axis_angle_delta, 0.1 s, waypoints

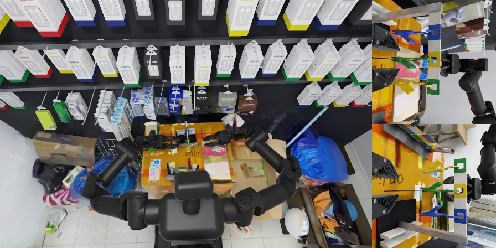R 431 -110 110, -9 90 -42, 100 10 -1, 27. L 415 65 135, 10 -96 -26, -100 -10 0, 30. Camera -81 25 1275, 48 -1 -88, -1 -100 0

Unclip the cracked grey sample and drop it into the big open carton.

right position: 0.2 0.1 0.0; rotation: -0.24 -0.97 0.03 0.3; gripper: 2.6
left position: 0.0 0.0 0.0; rotation: -0.09 0.29 0.95 0.3; gripper: 2.9
